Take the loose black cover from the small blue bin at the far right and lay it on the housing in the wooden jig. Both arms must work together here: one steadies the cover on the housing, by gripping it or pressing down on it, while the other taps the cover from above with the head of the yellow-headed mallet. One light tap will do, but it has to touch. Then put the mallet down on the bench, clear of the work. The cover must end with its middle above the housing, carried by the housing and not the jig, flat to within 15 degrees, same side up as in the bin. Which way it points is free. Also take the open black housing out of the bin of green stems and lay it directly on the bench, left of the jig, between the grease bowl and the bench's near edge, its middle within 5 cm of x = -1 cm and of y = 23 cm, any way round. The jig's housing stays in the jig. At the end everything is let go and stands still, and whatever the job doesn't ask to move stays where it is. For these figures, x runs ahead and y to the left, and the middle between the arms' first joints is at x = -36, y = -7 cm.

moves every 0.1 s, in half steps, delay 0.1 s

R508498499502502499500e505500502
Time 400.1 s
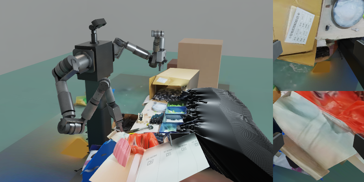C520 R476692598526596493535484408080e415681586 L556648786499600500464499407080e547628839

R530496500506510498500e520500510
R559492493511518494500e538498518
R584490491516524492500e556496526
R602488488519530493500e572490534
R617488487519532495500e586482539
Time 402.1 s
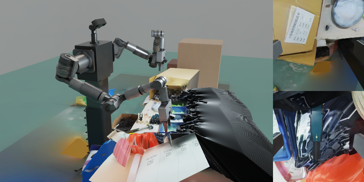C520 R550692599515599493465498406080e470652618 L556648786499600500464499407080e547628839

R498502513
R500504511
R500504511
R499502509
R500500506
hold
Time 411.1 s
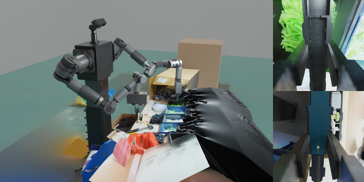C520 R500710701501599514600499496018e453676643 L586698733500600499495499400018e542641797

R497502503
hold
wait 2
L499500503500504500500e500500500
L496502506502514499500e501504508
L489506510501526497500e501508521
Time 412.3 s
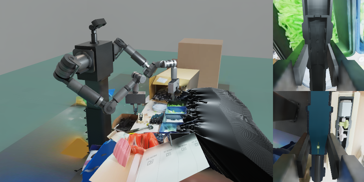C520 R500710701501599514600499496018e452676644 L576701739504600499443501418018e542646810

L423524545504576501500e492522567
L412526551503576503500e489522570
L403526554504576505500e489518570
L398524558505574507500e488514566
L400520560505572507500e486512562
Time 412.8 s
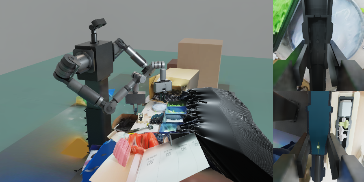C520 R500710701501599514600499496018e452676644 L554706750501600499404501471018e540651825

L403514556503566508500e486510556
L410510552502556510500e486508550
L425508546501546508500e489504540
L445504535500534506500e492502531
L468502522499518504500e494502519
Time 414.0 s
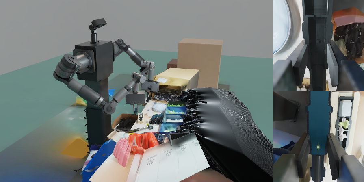C520 R500710701501599515600499496018e453676644 L529709765493600503405493530018e536655839

R521512492498498501500 L499526503e469548496
R523512492 L499528503e459560493
R513506495e512490481 L490522495
R513508495e513490478 L493520498
R523512492 L498524501e465544491
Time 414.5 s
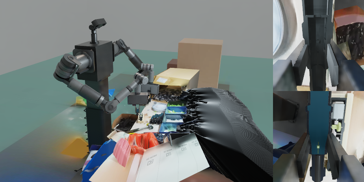C520 R505712701501599515600500498018e455674642 L529715765493600503405493530018e530663838

R513508495 L498516501e461550486
R513510495 L490520495
R519514493 L495524498
R515518495 L498526501e468534493
R511520496 L498526501e462540490
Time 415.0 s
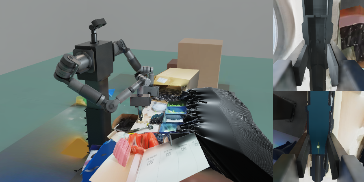C520 R509715700501599515600500498018e456673641 L530721766494600503405493530018e524670837

R506518498e502500487 L492522496
R499516498e501500485 L496516499
R501508496 L498508501e483516495
Le487514494
R500500500500498500514 L497500497498500501514
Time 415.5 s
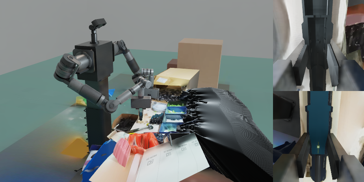C520 R510719700501599514600500498018e456673639 L529725765493600503405492530018e519675836

R500500500500498500514 L499500498500500500514
L500500500500500500505
Le483516489
R500490500 L500488500e483518483
R500480500 L494478496
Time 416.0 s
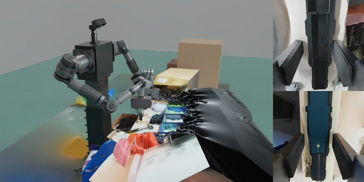C520 R510718699500599514600500498032e457673639 L528724765493600503405492530032e517677834

R503476501501500497505 L501472497
R503476501501500497505 L504472499
R500486500 L504482501
R501486502 L503482501
R500480500 L501476502e496506484
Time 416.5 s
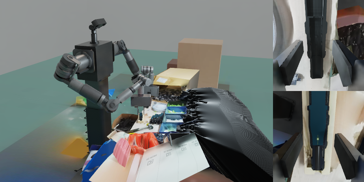C520 R510714699501599514600499498036e458672639 L528718765492600503405492530032e518677832

R500486500 L504484499e495508485
R501486502500500500506 L501482497
R501478502500500500506 L501474502
R503486501 L504482501
R503496501 L504494501
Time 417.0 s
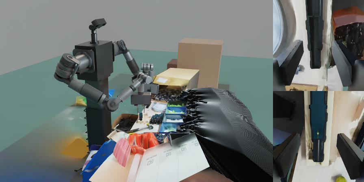C520 R510710698501599514600499497042e459670639 L528713765493600503405492530032e519677830

hold
hold
hold
hold
hold
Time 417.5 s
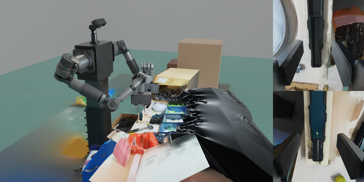C520 R510710698501599514600499498042e458672638 L529713765493600503405492530032e519676829

hold
R500500494502506499500e494506496
R501500472508526499500e474528486
R502504440514550497500e446552473
R501512402516572496500e421568463
R492520367516584496500e401572457
R479524342512588498500e391568457
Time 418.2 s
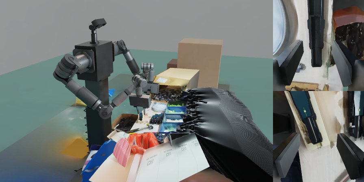C520 R511709680516596522585498448042e445681633 L529713765493600503405492530032e519676829

R466528336506584500500e395556462
R461524357502568499500e410542469
R467518410500542500500e439524479
R485508465500516500500e473510491
R495504493
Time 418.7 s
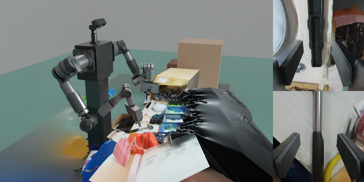C520 R504714650526596513548499412042e427691626 L529713765493600503405492530032e518677828

hold
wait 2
L491506469494498500500e493508486
L470516394477496502500e470530447
L440516311460492506500e442548404
L417500260448490510500e421552377
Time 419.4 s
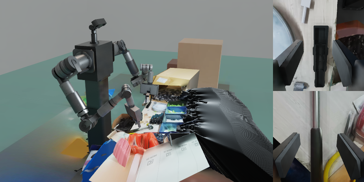C520 R504714650526596513548499412042e426692625 L524715743492599486404497527032e513681819

L411474256446490509500e411544373
L420458293454490508500e419528389
L446464369470494506500e446514426
L475482449489498504500e476504470
L493496492
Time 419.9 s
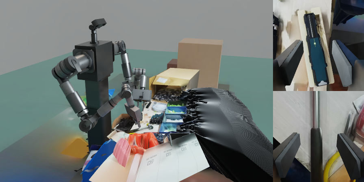C520 R504714650526596513548499412042e426692625 L508708700490588453402500521032e497688797

hold
hold
hold
R500508500 L502508499500500500489
R499518503 L503514497500500500489
R497526503 L503518497500500500485
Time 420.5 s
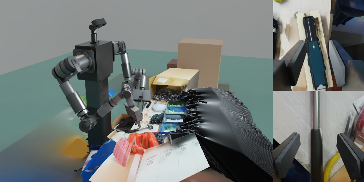C520 R504715651527595514548499412042e425692625 L508709699489588453402499521023e497689796

R498528505 L503518497500500500487
R498526505 L503516497500500500486
R497526503 L503514497500500500489
R498526501 L502510499
R498524501 L500506500
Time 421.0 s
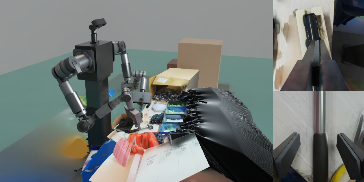C520 R505722652527595514548499412042e421694626 L509713698489588453402499521000e496689797

R498520501 L500504500
R498514501 L500504500
R497508499500498500460 L501504502
R499502498500498500460 L501504502
R496504495498500501480 L500504500
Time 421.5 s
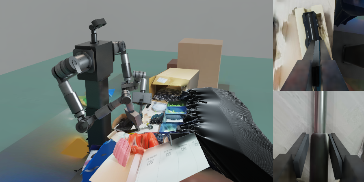C520 R504724653527595515549500413019e420694627 L509714698489588453402499521000e496690798

R497502499500500500483 L500504500
R499502498500502500483
R499502498500500500483 L500504500
R499490498 L500504500
R499478498 L500504500
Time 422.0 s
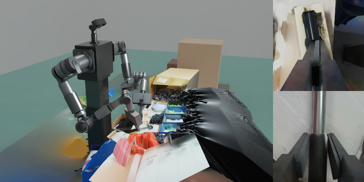C520 R504724653527595515549499413019e420694626 L509715698489588453402499520000e496690798

R500472500 L500504500
R503470501 L501504502
R503482501
R501482504 L500502500
R498476507 L500504500
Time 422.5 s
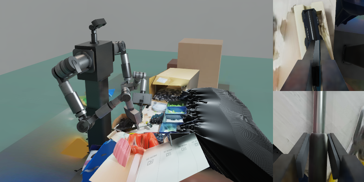C520 R503719652526596513549499413019e422693626 L509715698489588453402499520000e495690798

R502482506
R503488508496494495490
R500488511491488493490 L500502500
R497486516487482488490 L498504501
R498488518486478484490 L498504501
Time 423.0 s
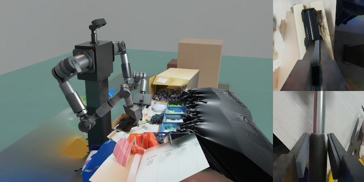C520 R503714655531595511556491417019e424693626 L509716698489588453402499520000e495690799

R497494510490488491490 L501504502
R495496508491490493490
R497492514490482489490 L500502500
R497494514490484491490 L498504501
R498494511490488491490
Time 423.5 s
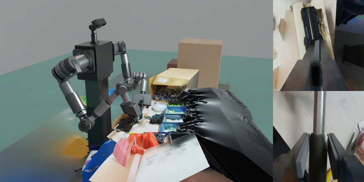C520 R503712659539592507566478428019e422694624 L509716698490587453402499520000e495690799

R498494511490486491490
R498494511490486491490 L501502502
R497494510493490492490 L501504502
R497496510494490494490
R498496507494490494490
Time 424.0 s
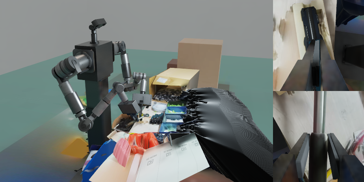C520 R502711661545589505571468437019e421694622 L509716698490587452402499520000e495690799

R498496507494492494490
R498496505494494496490 L501502502
R498496507496494495490 L501504502
R500498506496494495490
R499498503497494497490
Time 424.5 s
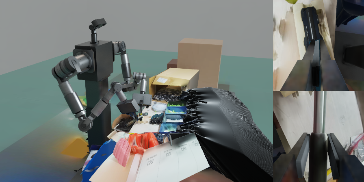C520 R502710663549587503574461445019e420694621 L509717698490587452402500521000e495690799

R499498503497496497490
R499498503497496497490
R499498504497494497490
R499498504497496497490
R499498504497496497490
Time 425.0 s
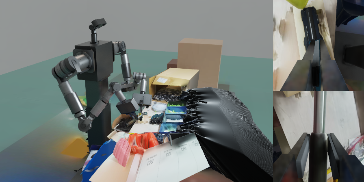C520 R501709664551586503575457449019e419694620 L509717698490587452402500521000e495690799

R499498504497496497490
R499498504497496497490
R499496504497496497490
R499496503497496497490
R499498503497494497490
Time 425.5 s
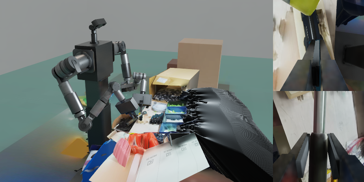C520 R501709666553584503576454454019e419694619 L509717698490587452402500521000e495690799

R501498502497496497490
hold
hold
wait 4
R500510500 L501504502
R500520500 L499508503
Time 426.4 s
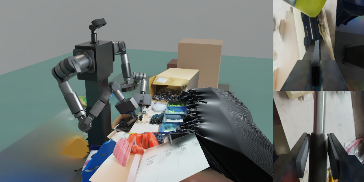C520 R502708666555583503575451456019e418694618 L509717698490587452402500521000e495690799

R498516501 L499506503
R497514499 L501504502
R500518500 L501504502
R499518498 L501504502
R497516499 L499504503
